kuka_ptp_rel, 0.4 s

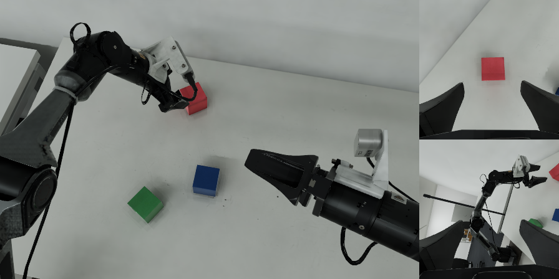R joints 8 76 -61 84 62 -27, 285 -57 351, 30 93 -20, 26 -28 -92, 88. L joints -7 130 -114 -29 59 57, 528 145 99, 31 -42 -85, -81 -59 0, 88. Camera 135 -16 750, 40 8 -91, 20 -98 0

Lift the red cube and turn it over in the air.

R: GRIP(88.1)
L: PTP_REL {A1 -2.61, A2 7.16, A3 -3.62, A4 -0.20, A5 -4.77, A6 -0.98}
L: GRIP(73.2)
